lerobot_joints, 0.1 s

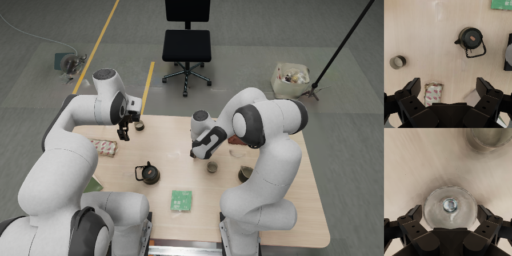R joints -12 20 31 -147 -33 161 126, 391 -67 22, -1 -1 -100, -85 52 0, 85. L joints -1 -39 1 -152 1 113 45, 336 251 315, 0 0 -100, -100 0 0, 85. Camera -178 -17 1121, 55 -1 -84, 0 -100 1
{"right_j1.pos": -11.8, "right_j2.pos": 19.9, "right_j3.pos": 30.9, "right_j4.pos": -147.0, "right_j5.pos": -33.3, "right_j6.pos": 160.7, "right_j7.pos": 125.9, "right_grip.pos": 100, "left_j1.pos": -0.7, "left_j2.pos": -39.4, "left_j3.pos": 0.9, "left_j4.pos": -152.4, "left_j5.pos": 0.7, "left_j6.pos": 112.9, "left_j7.pos": 44.6, "left_grip.pos": 100}

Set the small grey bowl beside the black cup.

{"right_j1.pos": -13.0, "right_j2.pos": 18.3, "right_j3.pos": 31.8, "right_j4.pos": -148.4, "right_j5.pos": -32.8, "right_j6.pos": 161.0, "right_j7.pos": 124.5, "right_grip.pos": 100, "left_j1.pos": -0.7, "left_j2.pos": -39.4, "left_j3.pos": 0.9, "left_j4.pos": -152.4, "left_j5.pos": 0.7, "left_j6.pos": 112.9, "left_j7.pos": 44.6, "left_grip.pos": 100}
